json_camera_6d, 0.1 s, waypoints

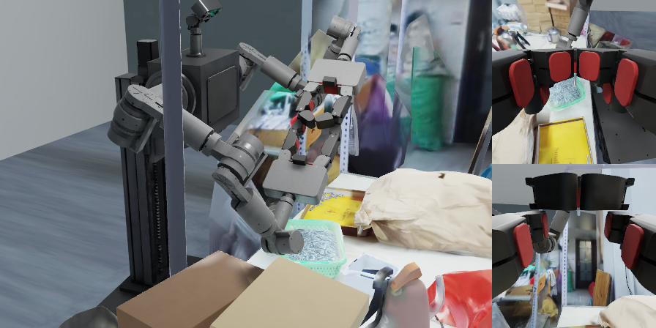R 236 -122 1878, 38 -77 52, 89 16 -42, 106. L 215 -117 1824, -39 76 -51, -87 -13 47, 2. Base. Head 3 49. Camera 884, 0 -94 -34
{"right": {"position": [0.236, -0.122, 1.878], "rotation": [-0.242, -0.620, -0.746, 0.893, 0.158, -0.421], "gripper": 0.106}, "left": {"position": [0.215, -0.117, 1.824], "rotation": [-0.287, -0.631, -0.721, -0.875, -0.134, 0.466], "gripper": 0.002}, "base": [0.000, 0.000, 0.000], "head": [0.051, 0.850]}

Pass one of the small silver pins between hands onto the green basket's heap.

{"right": {"position": [0.239, -0.121, 1.876], "rotation": [-0.246, -0.623, -0.743, 0.891, 0.156, -0.425], "gripper": 0.106}, "left": {"position": [0.215, -0.117, 1.824], "rotation": [-0.288, -0.633, -0.719, -0.876, -0.129, 0.464], "gripper": 0.000}, "base": [0.000, 0.000, 0.000], "head": [0.051, 0.845]}
